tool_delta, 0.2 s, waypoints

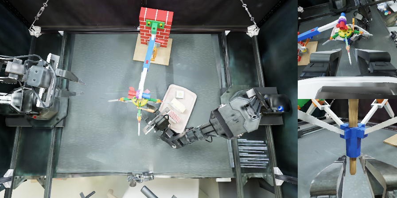R -22 785 157, -68 -3 73, 73 -2 68, 17. L -207 540 165, 81 59 -6, -17 13 -98, 21. Camera 877, 1 97 23, 100 -1 0

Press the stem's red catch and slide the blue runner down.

R498500482501500500504 L500500500500500500501
